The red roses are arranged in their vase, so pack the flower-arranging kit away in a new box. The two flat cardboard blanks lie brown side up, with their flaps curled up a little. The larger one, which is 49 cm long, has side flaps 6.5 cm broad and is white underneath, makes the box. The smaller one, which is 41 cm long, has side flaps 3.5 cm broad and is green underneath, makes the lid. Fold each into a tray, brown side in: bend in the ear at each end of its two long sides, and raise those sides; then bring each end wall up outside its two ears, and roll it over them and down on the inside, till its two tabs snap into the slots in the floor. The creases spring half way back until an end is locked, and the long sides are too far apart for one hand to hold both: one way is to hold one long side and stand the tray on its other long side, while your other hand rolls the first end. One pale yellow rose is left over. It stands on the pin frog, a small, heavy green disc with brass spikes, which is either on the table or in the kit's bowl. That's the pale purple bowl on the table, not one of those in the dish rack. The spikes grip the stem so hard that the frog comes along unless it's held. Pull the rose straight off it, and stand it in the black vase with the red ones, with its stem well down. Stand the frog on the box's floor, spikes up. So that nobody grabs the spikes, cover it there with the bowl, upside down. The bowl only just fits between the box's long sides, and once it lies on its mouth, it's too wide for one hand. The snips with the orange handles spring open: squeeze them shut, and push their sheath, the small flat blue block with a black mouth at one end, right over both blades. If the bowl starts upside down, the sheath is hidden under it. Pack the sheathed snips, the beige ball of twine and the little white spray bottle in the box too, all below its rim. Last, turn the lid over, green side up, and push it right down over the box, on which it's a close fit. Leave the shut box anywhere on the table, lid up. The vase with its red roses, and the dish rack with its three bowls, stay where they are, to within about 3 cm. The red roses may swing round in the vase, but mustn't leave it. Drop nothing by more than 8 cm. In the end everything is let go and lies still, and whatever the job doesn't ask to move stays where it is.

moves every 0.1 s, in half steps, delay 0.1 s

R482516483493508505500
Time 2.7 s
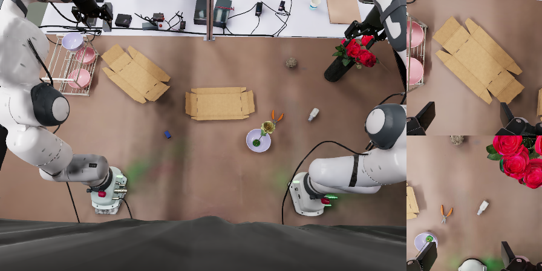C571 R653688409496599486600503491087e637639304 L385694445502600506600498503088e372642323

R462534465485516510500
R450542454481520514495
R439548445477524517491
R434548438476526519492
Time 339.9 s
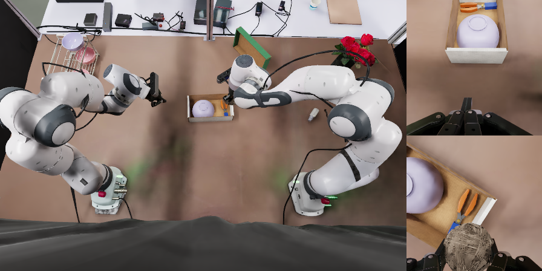C571 R536775395499600503581499558057e613649323 L443775396553585503504500400000e382640313

R450512479495492497490
R455510482495492497490
R461508480495494497490
R464506482495494497490
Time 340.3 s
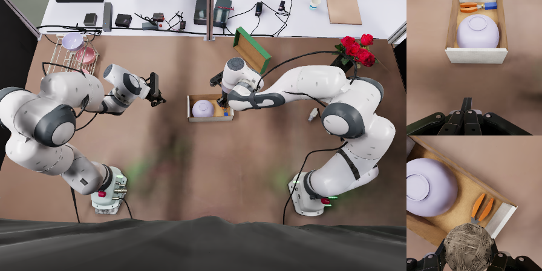C571 R528777393499600502579499561057e609652326 L443775396553585503504500400000e382640313

R470504483495494497490
R475502484495496497490
R477502485497496498490
R478502486497496498490
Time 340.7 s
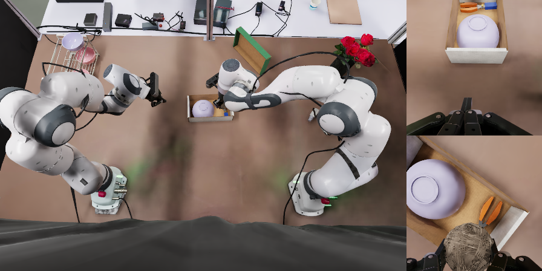C571 R524779392499600501578500563057e607654328 L443775396553585503504500400000e382640313

R479500484497496498490
R483500486497496498490
R489498487
R493496487
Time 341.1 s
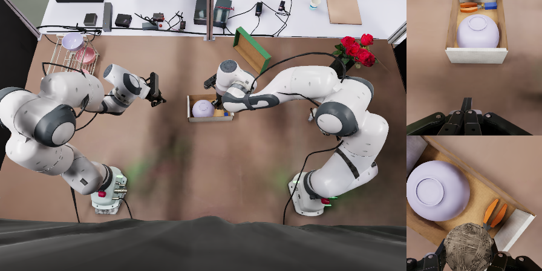C571 R522780391499600501577500563057e606655328 L443775396553585503504500400000e382640313

R495494488
R495494488
R495494488
R497496489
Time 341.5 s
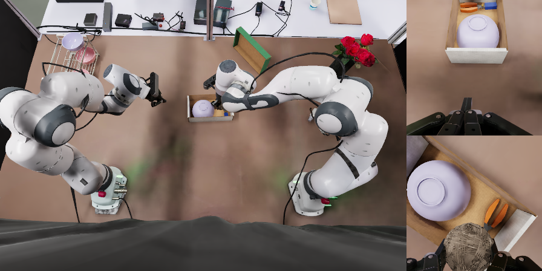C571 R521780391500600501577500564057e606655328 L443775396553585503504500400000e382640313

R498498495
hold
hold
hold
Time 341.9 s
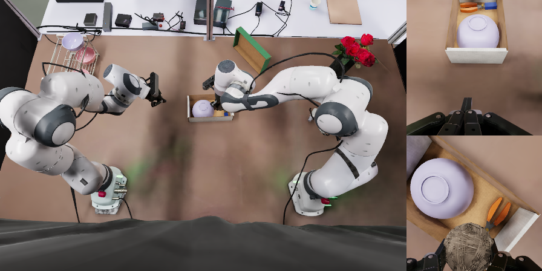C571 R521779390500600500577500564057e606655328 L443775396553585503504500400000e382640313

hold
hold
hold
hold
hold
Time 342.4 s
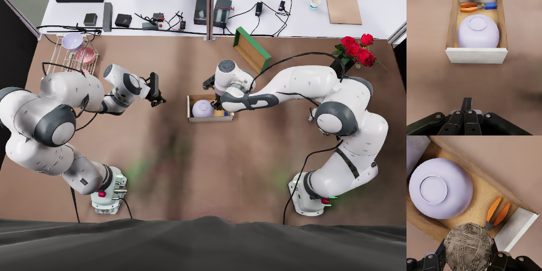C571 R521779390500600500577500564057e606656329 L443775396553585503504500400000e382640313

hold
R499520497
R501540498
R499558497
R498570499
R497574501
